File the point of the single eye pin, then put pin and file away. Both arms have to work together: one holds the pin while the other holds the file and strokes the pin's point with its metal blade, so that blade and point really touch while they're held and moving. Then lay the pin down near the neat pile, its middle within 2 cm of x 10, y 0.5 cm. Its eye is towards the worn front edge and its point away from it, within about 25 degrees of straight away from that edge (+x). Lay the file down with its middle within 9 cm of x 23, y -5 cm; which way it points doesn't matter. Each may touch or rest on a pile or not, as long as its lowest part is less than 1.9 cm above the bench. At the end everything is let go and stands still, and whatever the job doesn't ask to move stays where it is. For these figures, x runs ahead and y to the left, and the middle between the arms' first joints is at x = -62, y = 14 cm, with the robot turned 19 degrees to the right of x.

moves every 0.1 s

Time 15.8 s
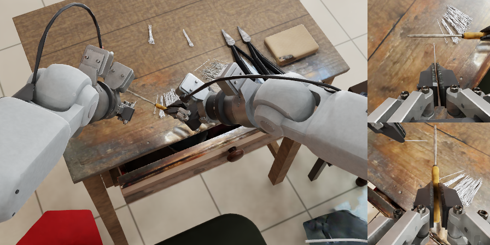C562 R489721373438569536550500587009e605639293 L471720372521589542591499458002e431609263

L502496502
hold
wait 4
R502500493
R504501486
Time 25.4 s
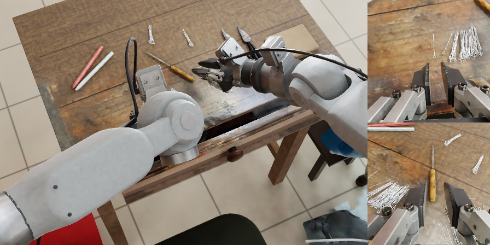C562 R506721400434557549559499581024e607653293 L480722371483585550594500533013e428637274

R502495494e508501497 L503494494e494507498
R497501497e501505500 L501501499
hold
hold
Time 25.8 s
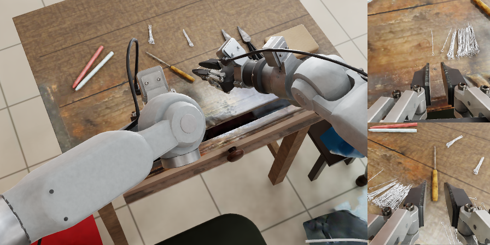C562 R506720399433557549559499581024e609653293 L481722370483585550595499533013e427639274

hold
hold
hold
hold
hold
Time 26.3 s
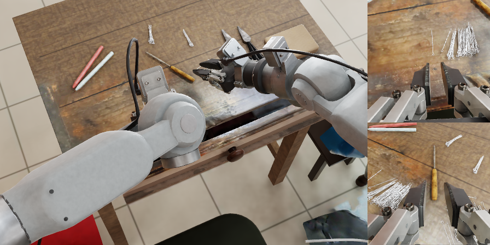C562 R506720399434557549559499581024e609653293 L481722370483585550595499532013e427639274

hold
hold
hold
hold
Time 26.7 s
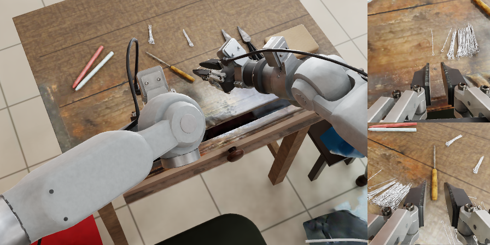C562 R506720399434557549559499581024e609653293 L481722370483585550595499532013e427639274

hold
hold
hold
hold
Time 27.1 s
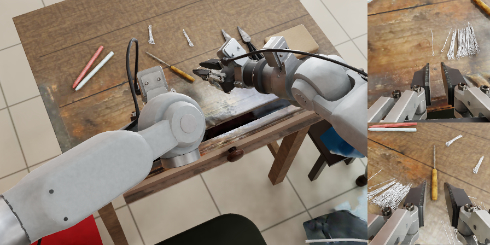C562 R506720399434557549559499581024e609653293 L481722370483585550595499532013e427639274

done
